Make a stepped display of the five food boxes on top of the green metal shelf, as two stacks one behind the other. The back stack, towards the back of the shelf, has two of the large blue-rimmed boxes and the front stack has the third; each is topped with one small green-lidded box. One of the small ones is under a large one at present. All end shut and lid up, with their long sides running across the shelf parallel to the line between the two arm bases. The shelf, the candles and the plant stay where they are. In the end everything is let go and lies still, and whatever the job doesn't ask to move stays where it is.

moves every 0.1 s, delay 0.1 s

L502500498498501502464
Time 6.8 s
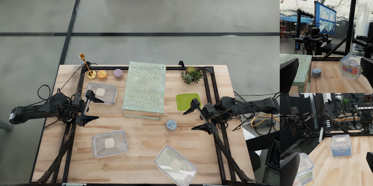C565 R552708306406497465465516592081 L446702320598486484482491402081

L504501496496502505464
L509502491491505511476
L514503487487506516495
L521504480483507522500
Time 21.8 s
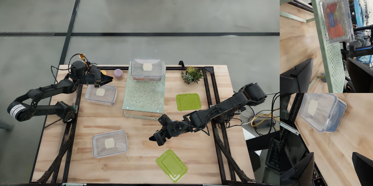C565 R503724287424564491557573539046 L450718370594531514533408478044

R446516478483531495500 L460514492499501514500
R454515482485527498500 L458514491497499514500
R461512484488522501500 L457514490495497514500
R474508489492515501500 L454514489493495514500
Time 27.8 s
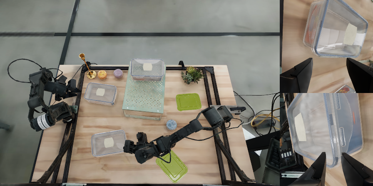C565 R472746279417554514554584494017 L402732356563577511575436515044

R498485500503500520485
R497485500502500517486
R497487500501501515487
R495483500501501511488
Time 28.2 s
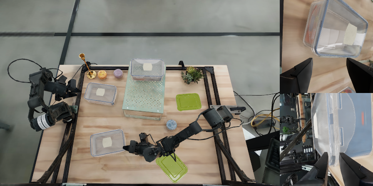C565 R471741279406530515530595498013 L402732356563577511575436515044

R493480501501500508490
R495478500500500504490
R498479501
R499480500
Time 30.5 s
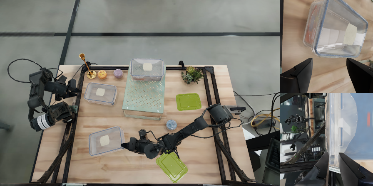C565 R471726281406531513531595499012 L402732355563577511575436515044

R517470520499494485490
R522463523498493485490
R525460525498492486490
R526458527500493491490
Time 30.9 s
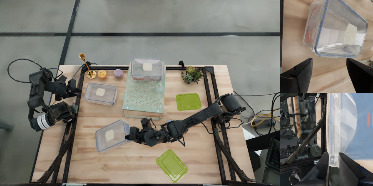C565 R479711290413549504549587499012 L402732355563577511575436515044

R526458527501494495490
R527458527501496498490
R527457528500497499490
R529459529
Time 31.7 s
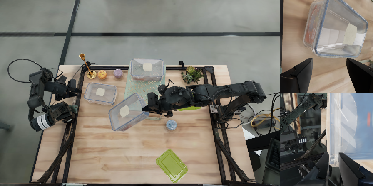C565 R501678315415552502552585500012 L402732355563577511575436515044

R530494538500515501490
R526508536501517505490
R524516532501517510490
R520526523503514514490
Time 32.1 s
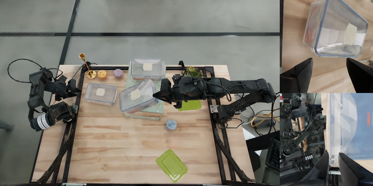C565 R511679329413545522544589491012 L402732355563577511575436515044

R517531517504511515490
R513537509505507516490
R511539504506505517490
R509539499506502516490
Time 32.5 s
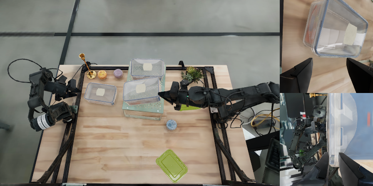C565 R517691334409526533525597492012 L402732355563577511575436515044

R508537496506500514490
R507531496505499512490
R506527497505500510490
R505520498504500508490
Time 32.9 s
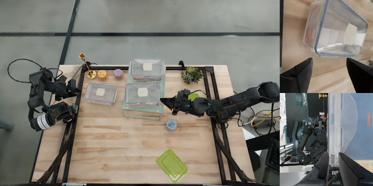C565 R520705333406503534504600500012 L402732355563577511575436515044

R505515498503500506490
R503510498501500504490
R503507500
R502504500
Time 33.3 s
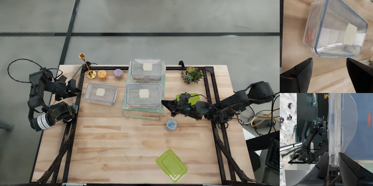C565 R521709332406496535496600502012 L402732355563577511575436515044

R501502499
R500502500
R500502500
R500502500
hold
R500502500
R500502500
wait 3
R500501500501500500526 L501504501
R501501499501500500526 L502508501
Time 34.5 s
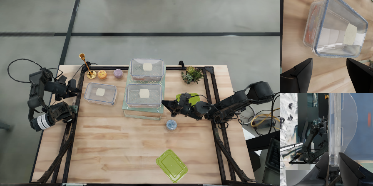C565 R522709332406496535496600502013 L402733356563577511575436515044

R501502499500500500520 L507518501
R501501500 L511527502501500500500
R505501498 L514529503
R508500497 L515528504
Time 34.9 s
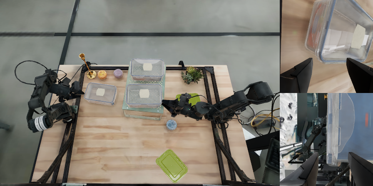C565 R522710332406496535496600502035 L406742356563577511576436514044

R513501497503499498500 L512520503
R516502498505499496500 L508512502
R518505502512496490500 L504505500500500500493
R518507506518494485500 L501502499500500500493
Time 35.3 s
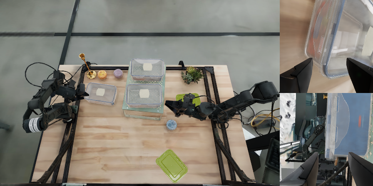C565 R528710332406498534500600507035 L409747357563577512575436514044

R520512510523491480500 L499501499500500500490
R522513511524490479500 L499502499500500501492
R524515512522489478500 L500501499499500501488
R525515511520489477500 L500501499499500500488
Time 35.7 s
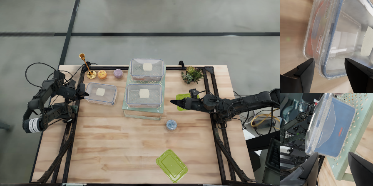C565 R536715336404516523524590538035 L410747357564576512575435513039

R530516512517489476500 L499502499500500500483
R534517512514488474500 L499501499500500501484
R540518513507489474500 L500499499500500499462
R543518513501491475500 L500497499500501498463
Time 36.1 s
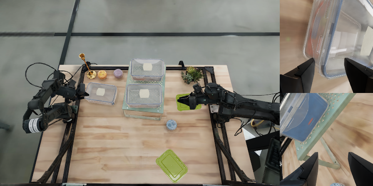C565 R549722341412545514544567560035 L410747357564576512575435513038

R546519512493496478500 L500491499500500494463
R547519511488500480500 L501485499501500491470
R546519510483506484500 L504479500502500487477
R545517508480510488500 L507473501503501483479
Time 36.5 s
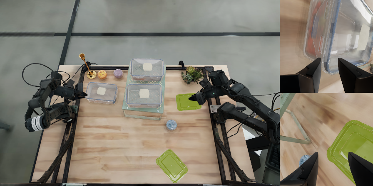C565 R568728346428569505560558555035 L410743357570570513569429513021

R544516508479514492500 L510471502503501482482
R543515507479516494500 L513471502504501482484
R536512505483515497500 L516475502502500486486
R529510504486514499500 L517478504502499490487
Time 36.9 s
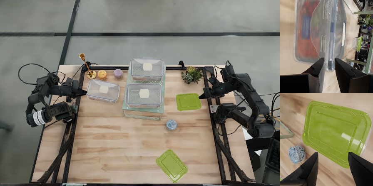C565 R585735349437577496575562524035 L414733357584552515551415509013

R519507502491509500500 L514480504501500495488
R512504501496505500500 L511480503501500497488
R505502501 L506482501
R502501501 L502484500
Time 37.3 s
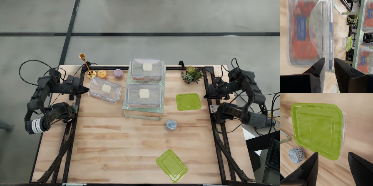C565 R592737350436577494577564507035 L418726359587547516546412509012

L500485501
L500487500
L501489500
L501491501
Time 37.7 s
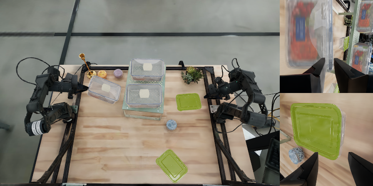C565 R593737350436577494577564507035 L419721359587547516546412509012

L501494501
L500496501
L500498500
L501498500
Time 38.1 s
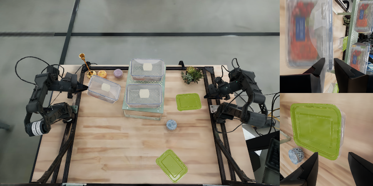C565 R593738350436577494577564507035 L418720359587547516546412509012

L501498501
hold
hold
hold
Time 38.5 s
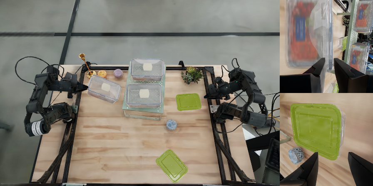C565 R593738350436577494577564507035 L419720359587546516545411509012

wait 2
L501496501500500501490
L502493501500500502490
L504483504499500503490
L505475505499500504490
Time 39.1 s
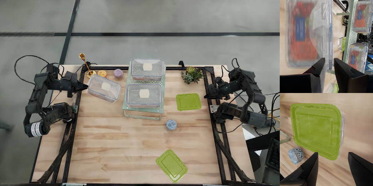C565 R593738350436577494577564507035 L419717359586548516547412509012

L508464507499498504490
L511457508499497504490
L514449509500495502490
L515445510500493500490
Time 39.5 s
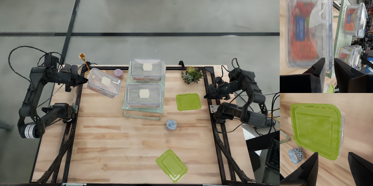C565 R593738350436577494577564507035 L424700363583553518552415512012

L518444510501492499490
L520444509500492499490
L523446509500493499490
L526447510500493498490
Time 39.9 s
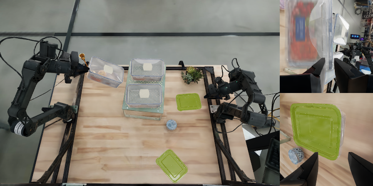C565 R593738350436577494577564507035 L432678367581553526550415517012

L533452510501494498490
L538456509501496498490
L545466508
L549474508501500499490
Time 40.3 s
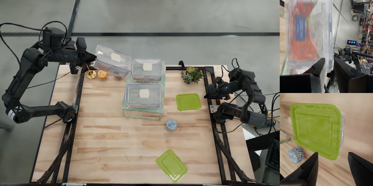C565 R593738350436577494577564507035 L447662371580552531549415518012

L554486509501501498490
L556493509500501497490
L556502509501502494490
L554507508502504491490
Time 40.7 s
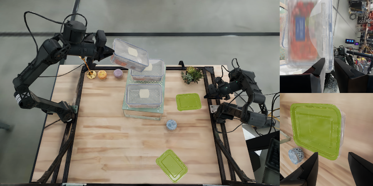C565 R593738350436577494577564507035 L469660374582549529546413517012

L544515507503504488490
L534520506504503487490
L521528504504503485490
L511531501504502484490
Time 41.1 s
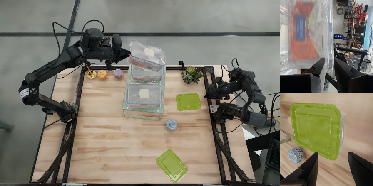C565 R593738350436577494577564507035 L484669377591533527531406510012

L500536499504501483490
L493536498505500483490
L490534498505500485490
L491530499504500486490
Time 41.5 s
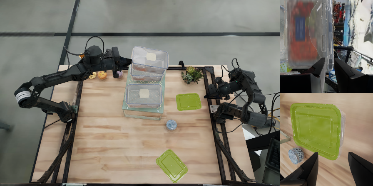C565 R593738350436577494577564507035 L483683376595513527513401504012

L493523499503500489490
L494518499502499491490
L496510499502499494490
L497508499501499496490
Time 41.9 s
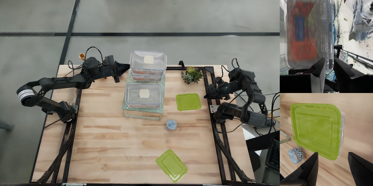C565 R593738350436577494577564507035 L480691376596497527497400499012

L498503500
L499502501
hold
hold
